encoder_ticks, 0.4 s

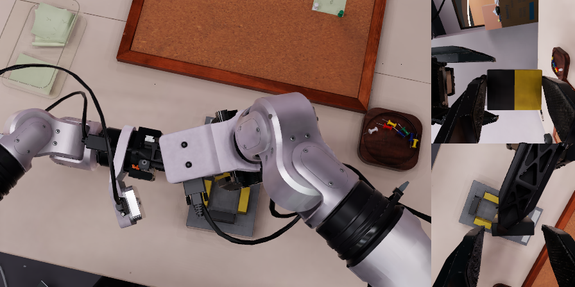R joints -116 -47 83 3 41 30 72, 282 -8 198, -5 34 -94, 89 44 12, 51. L joints -59 53 -56 19 51 -56 33, 274 2 169, 3 -100 -3, 13 3 -99, 47. Camera 143 -37 844, 23 5 -97, 23 -97 0
733,1509,2997,2085,2514,2394,2872,51,1380,2647,1413,2267,2632,1408,2428,47

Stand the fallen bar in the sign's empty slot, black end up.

742,1516,3000,2080,2512,2391,2861,26,1380,2647,1413,2267,2632,1409,2428,36
